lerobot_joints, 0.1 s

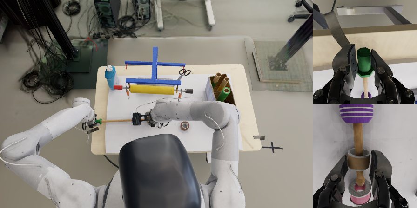R joints 17 -86 -53 -90 1 -10 24, 421 21 20, 16 31 -94, 98 3 17, 37. L joints 5 -32 26 -94 -137 40 40, 414 337 22, 9 1 -100, 100 3 9, 22. Camera 8 -3 1213, 40 -1 -92, -2 -100 1
{"right_j1.pos": 17.1, "right_j2.pos": -85.8, "right_j3.pos": -53.0, "right_j4.pos": -90.0, "right_j5.pos": 1.2, "right_j6.pos": -9.9, "right_j7.pos": 24.3, "right_grip.pos": 29, "left_j1.pos": 4.6, "left_j2.pos": -31.9, "left_j3.pos": 26.5, "left_j4.pos": -94.1, "left_j5.pos": -137.3, "left_j6.pos": 40.4, "left_j7.pos": 39.5, "left_grip.pos": 17}

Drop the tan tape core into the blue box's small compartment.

{"right_j1.pos": 17.0, "right_j2.pos": -85.8, "right_j3.pos": -52.8, "right_j4.pos": -89.9, "right_j5.pos": 1.1, "right_j6.pos": -10.3, "right_j7.pos": 23.9, "right_grip.pos": 0, "left_j1.pos": 4.6, "left_j2.pos": -31.9, "left_j3.pos": 26.5, "left_j4.pos": -94.1, "left_j5.pos": -137.3, "left_j6.pos": 40.4, "left_j7.pos": 39.5, "left_grip.pos": 0}
